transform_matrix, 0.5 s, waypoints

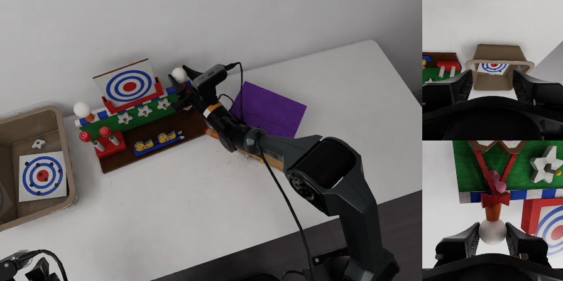R 568 -55 182, 93 37 1, -37 93 0, 39. L 201 332 209, 61 12 -78, -16 99 3, 55. Camera 130 -7 767, 37 -11 -92, -30 -96 0
right matrix: 0.004 -0.370 0.929 0.568 0.004 0.929 0.370 -0.055 -1.000 0.002 0.005 0.182; gripper: 0.039
left matrix: -0.773 -0.163 0.613 0.201 -0.110 0.986 0.123 0.332 -0.625 0.028 -0.780 0.209; gripper: 0.055

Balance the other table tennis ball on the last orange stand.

right matrix: 0.004 -0.361 0.932 0.569 0.002 0.932 0.361 -0.055 -1.000 0.001 0.004 0.181; gripper: 0.056
left matrix: -0.773 -0.162 0.613 0.201 -0.110 0.986 0.123 0.332 -0.625 0.028 -0.780 0.209; gripper: 0.056
